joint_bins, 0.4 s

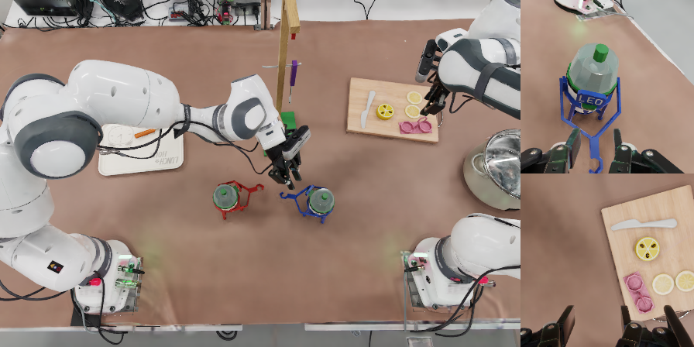R joints -8 -24 16 -143 8 120 -64, 413 -457 269, 0 1 -100, 92 -39 -1, 50. L joints -28 30 -32 -110 -39 133 91, 223 -71 141, -55 -42 -72, -79 55 28, 35. Camera -92 24 1045, 36 1 -93, 0 -100 -1

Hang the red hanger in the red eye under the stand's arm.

130 128 126 128 127 128 128 150 106 137 149 153 161 95 61 107
